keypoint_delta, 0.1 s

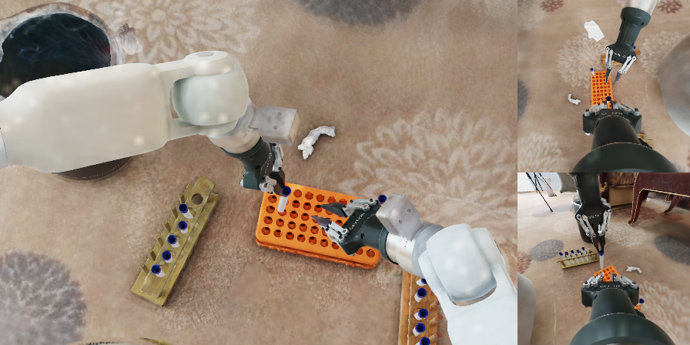R 102 1011 345, -53 71 46, 65 0 76, 24. L 36 977 373, 32 94 -9, -28 1 -96, 12. Camera 1212, 0 92 38, 100 0 0

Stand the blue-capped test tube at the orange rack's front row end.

R493500502497500496502500503 L512499499503501512496501489
